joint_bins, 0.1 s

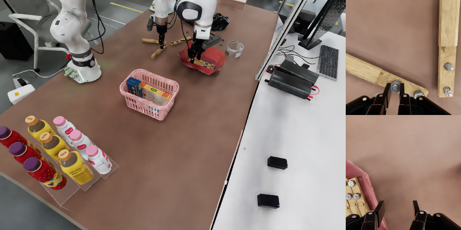R joints 22 25 2 -98 -1 123 47, 598 -249 180, -1 0 -100, -37 -93 1, 50. L joints -33 39 -35 -109 34 137 71, 267 -42 38, 2 0 -100, -35 94 -1, 19. Camera 847 -1137 852, -22 55 -80, 89 45 6

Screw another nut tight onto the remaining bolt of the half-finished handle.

128 128 128 128 128 128 128 142 132 130 123 128 133 126 154 1
